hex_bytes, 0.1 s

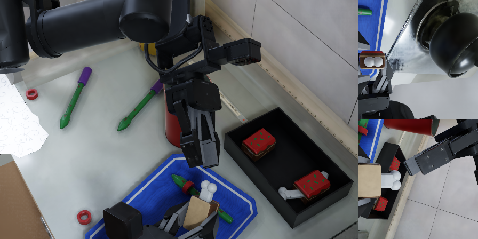R 33 728 423, 64 14 75, 76 -26 -60, 42. L 37 672 495, 14 47 -87, -59 -66 -46, 32. Camera 829, 0 76 65, 100 0 0

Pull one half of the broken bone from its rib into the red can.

7FB801800800800800FFF800800800800800800AEF
